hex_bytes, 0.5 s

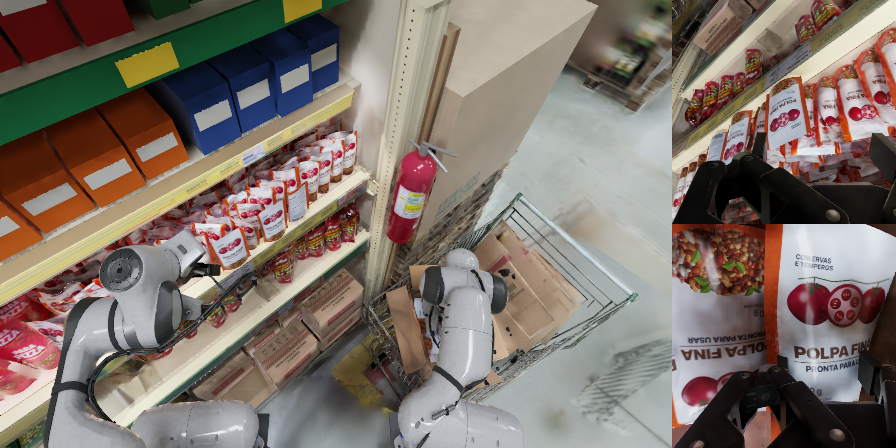R 442 1533 616, -4 92 38, -10 -38 92, 59. L -344 840 439, -2 88 47, -100 -3 2, 89. Camera 1133, 1 82 57, 100 -1 0

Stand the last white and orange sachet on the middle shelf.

86594C4007FA8027FEC7B800800800800800800004
